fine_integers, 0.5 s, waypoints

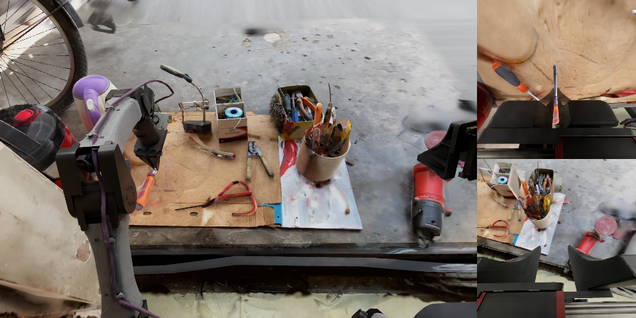R 305 -372 295, 83 24 -51, 26 -97 -3, 59. L 444 278 60, 11 -1 -99, -12 -99 -1, 6. Camera -8 3 700, 59 3 -80, 1 -100 -2
30518,-37214,29510,-25854,-3166,-14619,5898,44416,27753,6045,31298,-1831,1782,555

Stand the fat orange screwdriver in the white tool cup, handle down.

30562,-37214,29538,-25921,-3300,-14657,6012,44762,27512,6733,31342,-1844,2011,0
